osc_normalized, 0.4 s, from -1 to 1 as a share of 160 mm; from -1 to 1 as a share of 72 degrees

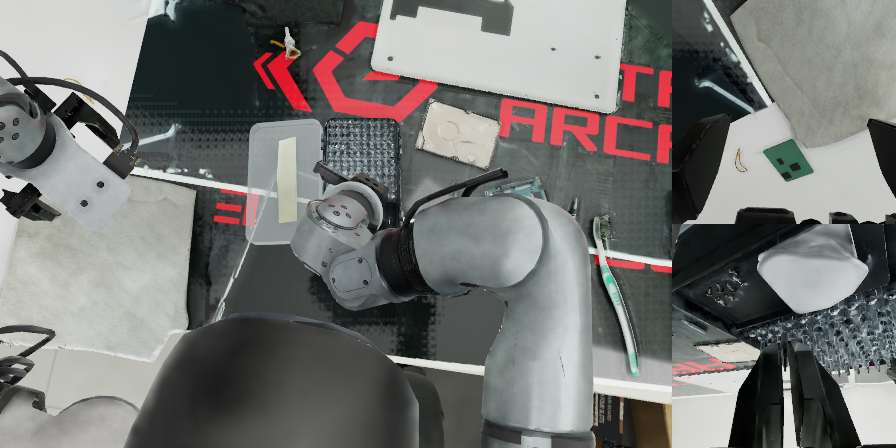R 296 -21 54, 52 -23 -82, 40 92 -1, 3. L 232 276 137, -1 0 -100, -88 48 1, 81. Camera 106 -5 692, 22 4 -98, 17 -99 0

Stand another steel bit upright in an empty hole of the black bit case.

[0.002, -0.002, 0.013, 0.001, -0.001, -0.005, 0.63, 0.000, 0.000, 0.000, 0.000, 0.000, 0.000, -0.99]
